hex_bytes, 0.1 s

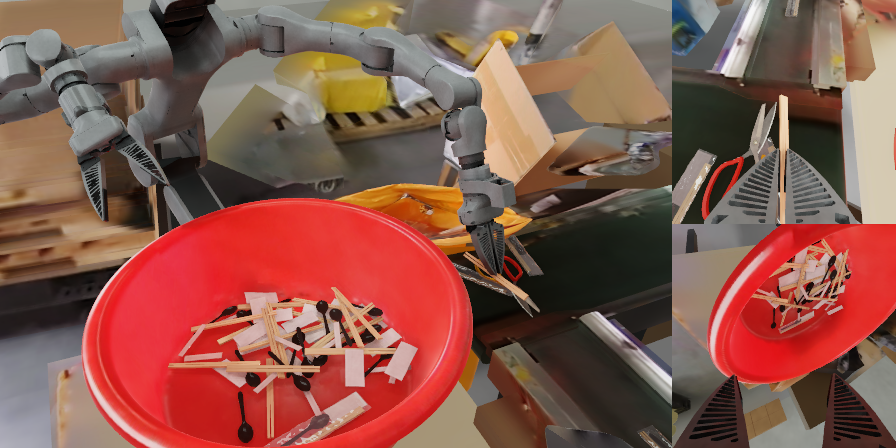R -377 554 892, 52 62 -59, 86 -39 33, 119. L 361 804 995, 24 87 -43, -87 -1 -50, 6. Camera 927, 0 56 83, 100 0 0

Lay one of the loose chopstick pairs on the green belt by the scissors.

80080080080080080002A7CB7FC877800800800FAE
